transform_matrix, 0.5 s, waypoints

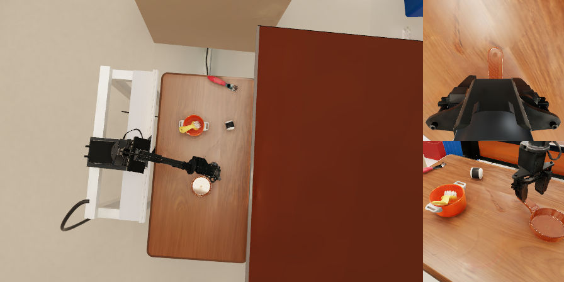R 325 -54 62, -2 -3 -100, 84 -54 0, 46. Camera 328 -37 1300, 0 8 -100, 100 6 0
matrix: 0.535 0.844 -0.019 0.325 0.844 -0.536 -0.031 -0.054 -0.036 0.001 -0.999 0.062; gripper: 0.046

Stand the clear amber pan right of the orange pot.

matrix: 0.514 0.858 0.001 0.325 0.858 -0.514 -0.004 -0.057 -0.003 0.003 -1.000 0.032
